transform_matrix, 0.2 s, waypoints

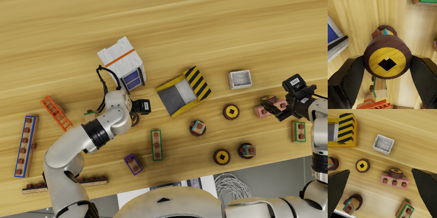R 249 -335 195, 54 20 -82, 34 -94 0, 80. L 287 70 92, 0 0 -100, -100 4 0, 51. Camera 126 -11 894, 19 -4 -98, -18 -98 0
right matrix: 0.769 0.342 0.540 0.249 0.278 -0.940 0.199 -0.335 0.576 -0.003 -0.818 0.195; gripper: 0.080
left matrix: -0.038 -0.999 0.001 0.287 -0.999 0.038 -0.004 0.070 0.004 -0.001 -1.000 0.092; gripper: 0.051

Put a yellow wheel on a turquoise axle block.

right matrix: 0.769 0.341 0.540 0.249 0.277 -0.940 0.200 -0.335 0.576 -0.004 -0.817 0.195
left matrix: -0.042 -0.999 0.006 0.286 -0.999 0.042 0.000 0.070 0.000 -0.006 -1.000 0.083; gripper: 0.010
